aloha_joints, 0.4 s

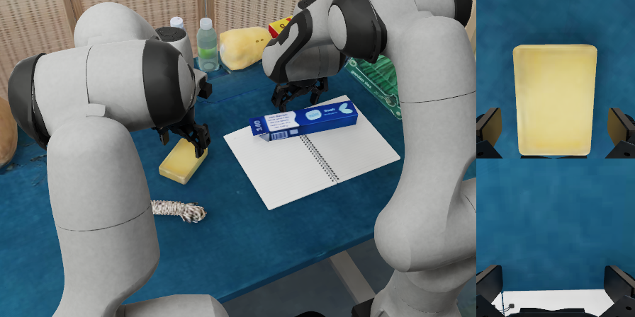R joints -4 39 -3 -110 5 152 -57, 624 -331 3, 4 0 -100, 2 -100 0, 85. L joints -10 30 -12 -115 11 145 -25, 555 16 61, 0 0 -100, -76 -65 1, 85. Camera -308 234 1042, 60 -25 -76, -39 -92 0
[-0.182, 0.532, -0.215, -2.011, 0.185, 2.523, -0.437, 1.00, -0.067, 0.688, -0.058, -1.918, 0.095, 2.645, -0.997, 1.00]

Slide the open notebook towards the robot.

[-0.182, 0.532, -0.215, -2.011, 0.185, 2.523, -0.437, 1.00, -0.055, 0.581, -0.083, -2.143, 0.107, 2.718, -0.941, 1.00]
